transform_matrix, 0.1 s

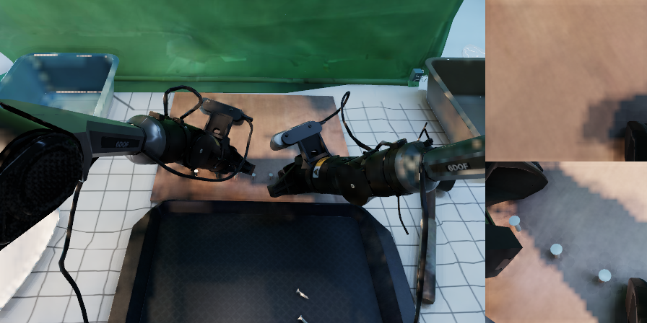R 427 -56 27, 61 34 -71, 49 -87 1, 6. L 470 55 20, 57 -29 -77, -46 -89 -1, 0. Camera 0 47 531, 67 -3 -74, -1 -100 3
right matrix: 0.616 0.492 0.615 0.427 0.359 -0.871 0.337 -0.056 0.701 0.013 -0.713 0.027; gripper: 0.006
left matrix: 0.681 -0.462 0.568 0.470 -0.362 -0.887 -0.288 0.055 0.637 -0.010 -0.771 0.020; gripper: 0.000

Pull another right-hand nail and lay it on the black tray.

right matrix: 0.611 0.490 0.622 0.439 0.352 -0.872 0.341 -0.049 0.709 0.011 -0.705 0.055; gripper: 0.000
left matrix: 0.713 -0.464 0.526 0.461 -0.379 -0.886 -0.267 0.061 0.589 -0.009 -0.808 -0.005
